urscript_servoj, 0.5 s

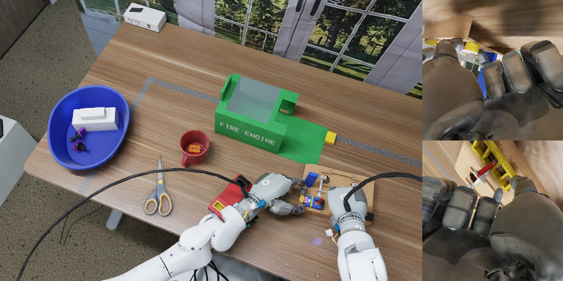R joints -47 -63 -43 -129 -64 -30 38, 505 -210 62, 22 -32 -92, -98 -11 -19, 20, tips -54 -147 232, -51 -174 232, -23 -142 136, -2 -144 133, 17 -151 126. L joints 56 14 39 -92 42 5 5, 504 -120 40, 16 -67 -72, 98 18 6, 26, tips -78 145 219, -77 179 219, -45 148 126, -24 150 123, -4 157 116. Camera 111 14 1034, 43 16 -89, 35 -94 0
servoj([-0.8287, -1.0982, -0.7490, -2.2456, -1.1144, -0.5203, 0.6593]) # right
rq_move(201) # right
set_thumb([-0.054, -0.147, 0.232]) # right
set_index([-0.051, -0.174, 0.232]) # right
set_middle([-0.023, -0.142, 0.136]) # right
set_ring([-0.002, -0.144, 0.133]) # right
set_little([0.017, -0.151, 0.126]) # right
servoj([0.9777, 0.2499, 0.6736, -1.6116, 0.7347, 0.0792, 0.0905]) # left
rq_move(185) # left
set_thumb([-0.078, 0.145, 0.219]) # left
set_index([-0.077, 0.179, 0.219]) # left
set_middle([-0.045, 0.148, 0.126]) # left
set_ring([-0.024, 0.150, 0.123]) # left
set_little([-0.004, 0.157, 0.116]) # left

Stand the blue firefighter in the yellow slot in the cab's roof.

servoj([-0.7070, -1.0939, -0.7559, -2.2467, -1.1017, -0.4438, 0.8701]) # right
rq_move(141) # right
set_thumb([-0.059, -0.138, 0.234]) # right
set_index([-0.055, -0.185, 0.235]) # right
rq_move(179) # left
set_thumb([-0.077, 0.146, 0.218]) # left
